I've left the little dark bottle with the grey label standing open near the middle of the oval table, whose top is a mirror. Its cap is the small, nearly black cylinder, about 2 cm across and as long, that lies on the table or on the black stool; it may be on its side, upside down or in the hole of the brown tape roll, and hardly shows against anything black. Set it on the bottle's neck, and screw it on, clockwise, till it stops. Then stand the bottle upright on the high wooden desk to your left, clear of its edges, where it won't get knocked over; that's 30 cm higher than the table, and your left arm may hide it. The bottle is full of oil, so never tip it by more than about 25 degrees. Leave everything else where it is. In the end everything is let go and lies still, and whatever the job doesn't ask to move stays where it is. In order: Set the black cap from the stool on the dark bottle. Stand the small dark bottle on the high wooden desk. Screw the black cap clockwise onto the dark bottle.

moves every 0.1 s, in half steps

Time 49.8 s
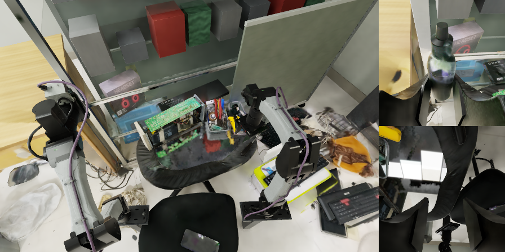C555 R557695364502600502548501412050 L397634368474514596596496526029

L408424483523466516490
L405424486523464516490
L429420488523472518490
L428416491526474520490
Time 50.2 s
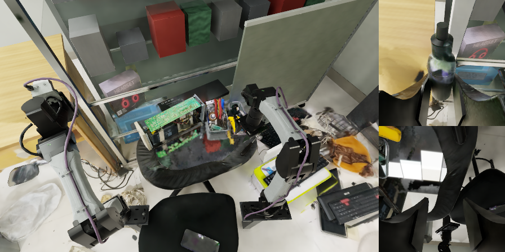C555 R557695364502600502548501412050 L385636368462518591592495539029

L419414494528472523490
L400416497528468523490
L422414498527474525490
L421412502527476525490
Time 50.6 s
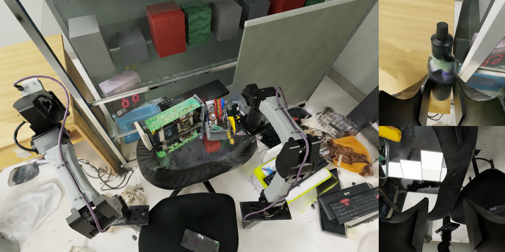C555 R557695364502600502548501412050 L373638369454520586588495548029

L419410504529476527490
L403410510529474527490
L423414505527478527490
L422414507527478527490
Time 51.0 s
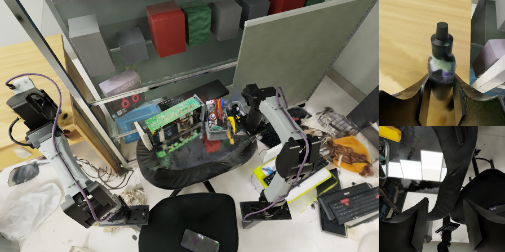C555 R557695364502600502548501412050 L362641373448521583584495554029

L418408508528478529490
L403408512528476531490
L422410507526478529490
L427424504526478529490
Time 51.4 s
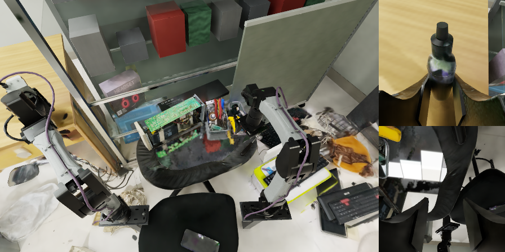C555 R557695364502600502548501412050 L351644377443521580581496559029

L430428502526478531490
L436444500526480531490
L450468495524482528490
L465466490521486525490
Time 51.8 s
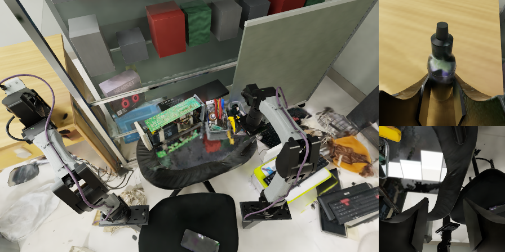C555 R557695364502600502548501412050 L346648378440518578579496561029

L474464488521488525490
L476454486523488526490
L479456485521488523490
L484464482516488520490
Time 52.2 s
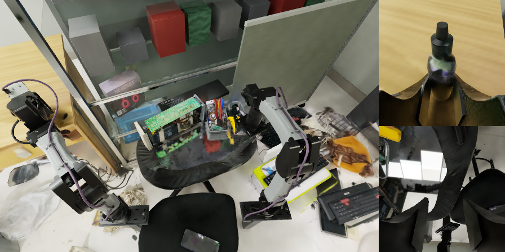C555 R557695364502600502548501412050 L344649379439512578579497562029

L487474478512488517490
L487474478513488515490
L487480478511488513490
L487488478507488512490
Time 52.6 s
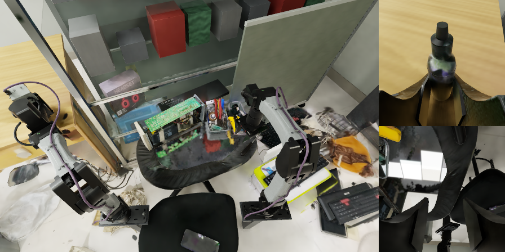C555 R557695364502600502548501412050 L344649380439508579579497561029

L487492478508488510490
L487498476506488510490
L487504478504488507490
L487510478503488507490
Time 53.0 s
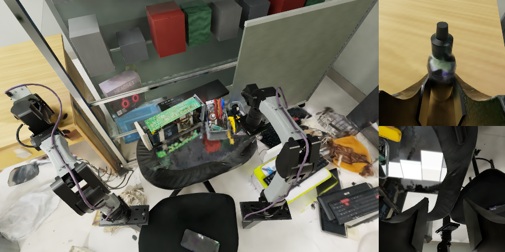C555 R557695364502600502548501412050 L344649380439505579579498561029

L487510478503488505490
L487510478501488504490
L487510478500488502490
L487510478500488502490
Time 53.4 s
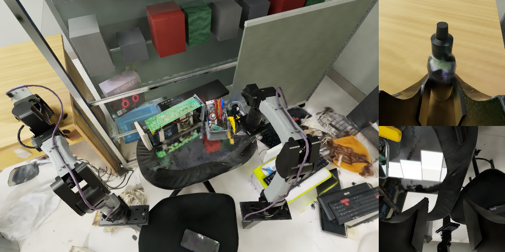C555 R557695364502600502548501412050 L344649380439503579579498561029

L487510478500488502490
L487510478500488502490
L487510478498488500490
L488510481496490499490
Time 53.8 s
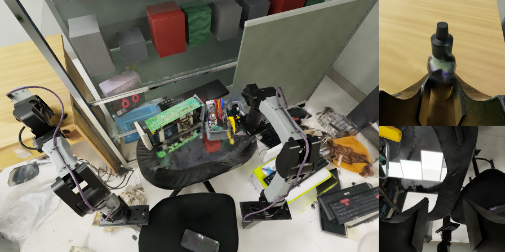C555 R557695364502600502548501412050 L344649379438501578578498562029

L489510485496492499490
L494510490496494499490
L497510495
L499510498
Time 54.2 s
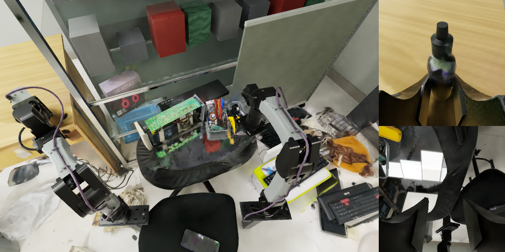C555 R557695364502600502548501412050 L343649377435501576576499565029

L500510500
L500508500
L500508502
L500508502
L500506502
L500506502
L500506502
L500506502
L500506502
L500506500
L500506502
L500502500499500498526
L500500500499500498526
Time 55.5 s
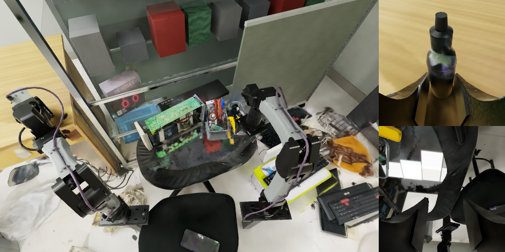C555 R557695364502600502548501412050 L342652376434506575575500566044

L510488492502502500522
L520458486509502506500
L538450468509504506508
L551444456509504506506
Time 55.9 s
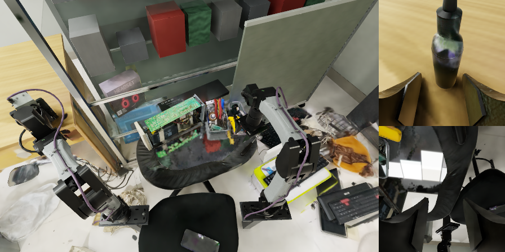C555 R557695364502600502548501412050 L344654373433509574574500567060

L550442460511506507500
L548440468512506509506
L540438477514506509506
L539434480514508511500
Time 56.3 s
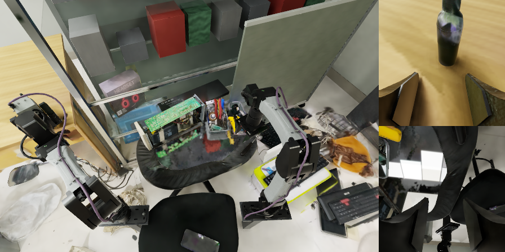C555 R557695364502600502548501412050 L349654366432512573573500568067

L537432484516508512500
L534430487518508512500
L528430492518508512500
L526428494517508514500
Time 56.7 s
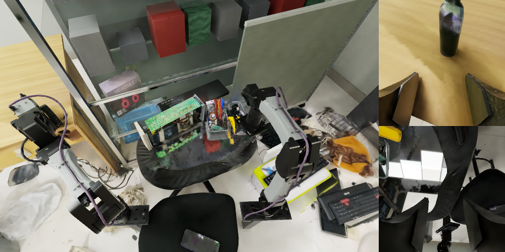C555 R557695364502600502548501412050 L351654363432514572573500569067

L526426496519508515500
L528426494519508515500
L530424495519508515500
L527424498519508515500
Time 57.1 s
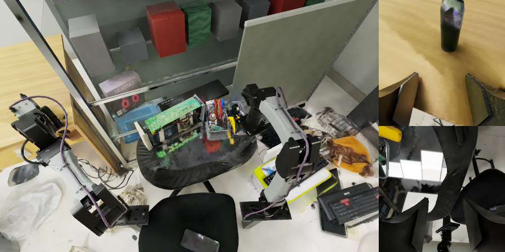C555 R557695364502600502548501412050 L352654361432514572573500569067

L522424501521508517500
L519422505521508517500
L517424506521508517500
L517424508521508517500
L517424508521508517500
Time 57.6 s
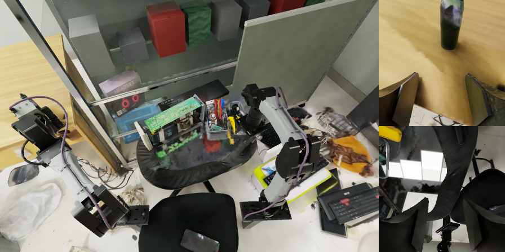C555 R557695364502600502548501412050 L353653360432515572573500569067

L515424508521508517500
L514428509521508517500
L510436511519508515500
L504446509516506512500
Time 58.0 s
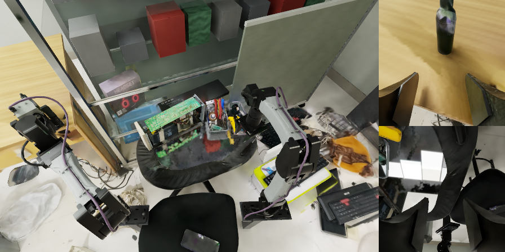C555 R557695364502600502548501412050 L355649360434509574575500567067

L500458508512502509500
L499468506509500506500
L498474501507500504500
L496486499
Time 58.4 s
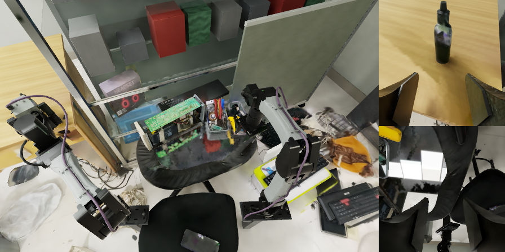C555 R557695364502600502548501412050 L355644361434503575575499566067

hold
L500504500
L500506500
L498506500
L498506500
L498506500
L500506500
L500506500
L498506500
L498506500
L500506500
L500506500
L500506500
L498506500
L500506500
L500504500
L500504500
L500504500
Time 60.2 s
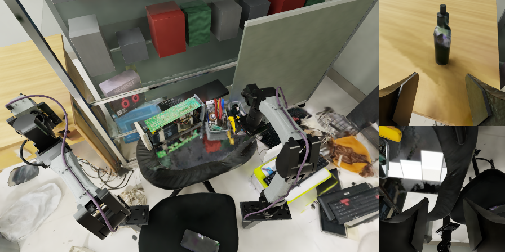C555 R557695364502600502548501412050 L355644361434503575575499566067

hold
hold
hold
hold
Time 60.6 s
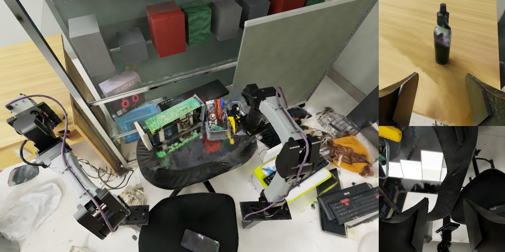C555 R557695364502600502548501412050 L355644361434503575575499566067

done
